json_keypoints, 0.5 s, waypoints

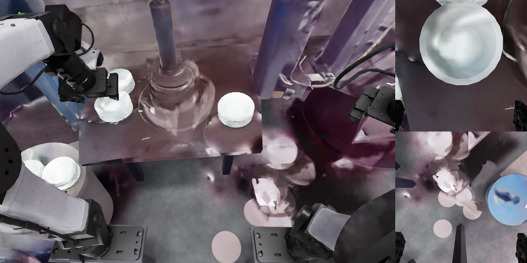R 195 -381 187, 28 -22 -93, -61 -79 0, 94. L 337 273 136, 32 4 -95, 12 -99 0, 93. Camera -82 -9 561, 58 2 -81, 2 -100 -2
{"right": {"points": [161.5, -354.6, 299.0, 230.2, -335.7, 186.9, 160.6, -425.8, 186.9]}, "left": {"points": [297.9, 268.4, 249.7, 343.3, 216.6, 136.3, 329.8, 329.0, 136.1]}}

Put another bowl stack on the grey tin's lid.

{"right": {"points": [161.4, -354.9, 299.0, 230.1, -335.6, 187.0, 160.7, -425.9, 186.8]}, "left": {"points": [317.7, 269.8, 160.0, 363.4, 218.1, 46.5, 349.8, 331.3, 46.7]}}
